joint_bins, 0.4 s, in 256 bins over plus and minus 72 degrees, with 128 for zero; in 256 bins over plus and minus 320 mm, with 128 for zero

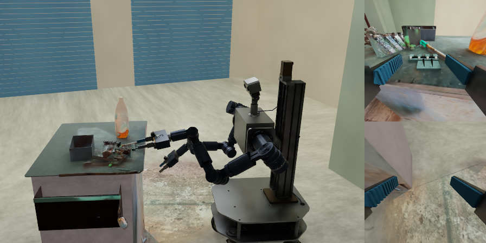R joints 112 -91 74 77 -10 -52 -157, 640 -417 -450, 75 0 -66, -4 -100 -4, 92. L joints -140 -106 141 -84 38 82 -54, 762 195 22, 98 11 -16, 11 -99 0, 75. Torso joints 227. Base. Camera 670 2029 820, -7 -94 -34, -100 8 0

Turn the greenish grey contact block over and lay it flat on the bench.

128 128 128 128 128 128 128 254 127 128 127 131 128 125 127 208 128 128 128 128
